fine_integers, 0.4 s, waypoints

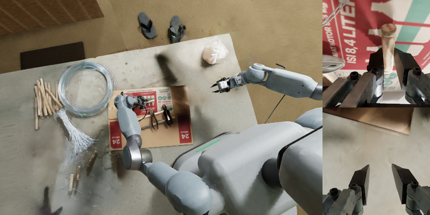R 328 -222 147, 19 48 -86, 98 -14 14, 31. L 472 193 20, -3 -46 -89, 97 -23 8, 14. Camera 214 216 1262, 14 -7 -99, -46 -89 0
32827,-22177,14698,-20976,-18822,-7057,3104,47224,19290,2000,21748,16848,-4486,1439

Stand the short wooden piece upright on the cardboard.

32816,-22166,14690,-20993,-18830,-7044,3222,47301,19201,7608,21791,16811,-4421,0
